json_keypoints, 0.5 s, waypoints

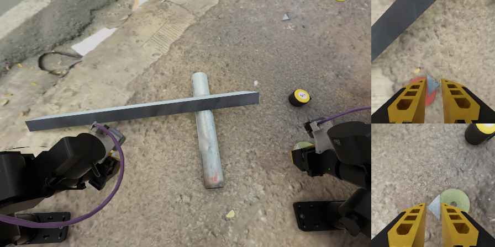R 163 -330 52, 48 9 -87, 21 -98 1, 21. L 163 186 52, 39 -27 -88, -58 -82 -1, 22. Camera 49 2 547, 39 -3 -92, -4 -100 2
{"right": {"points": [105.8, -341.2, 156.5, 158.7, -310.2, 51.3, 167.4, -350.6, 51.9]}, "left": {"points": [115.2, 218.1, 157.3, 150.4, 168.8, 51.6, 174.7, 203.0, 52.1]}}

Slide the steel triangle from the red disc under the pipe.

{"right": {"points": [159.1, -264.1, 173.9, 169.4, -204.4, 68.7, 201.4, -221.3, 68.5]}, "left": {"points": [178.4, 128.4, 162.1, 165.1, 67.2, 58.1, 201.5, 70.3, 58.0]}}
